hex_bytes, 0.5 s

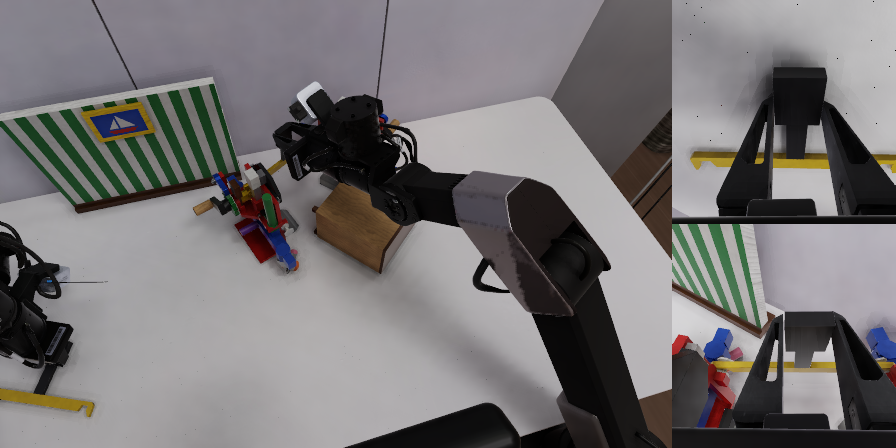R -81 515 488, -70 28 66, 69 2 73, 28. L -418 650 170, -5 100 -6, 99 4 -13, 28. Camera 663, 0 85 52, 100 0 0

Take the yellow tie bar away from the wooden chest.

85380382E800800800FE7800800800800800800FFF
